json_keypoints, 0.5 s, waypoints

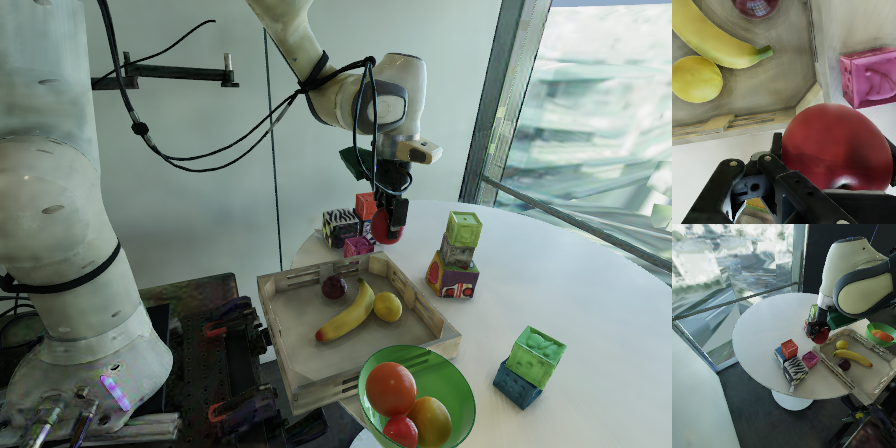R 532 105 126, -1 -1 -100, 18 98 -1, 73. Camera 183 -449 488, 33 81 -48, 93 -36 3
{"arm": {"points": [532.4, 106.4, 246.0, 523.3, 58.8, 126.7, 539.9, 150.6, 125.3]}}

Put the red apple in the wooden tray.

{"arm": {"points": [342.5, 29.4, 220.4, 337.8, 2.6, 100.4, 347.7, 55.8, 100.4]}}
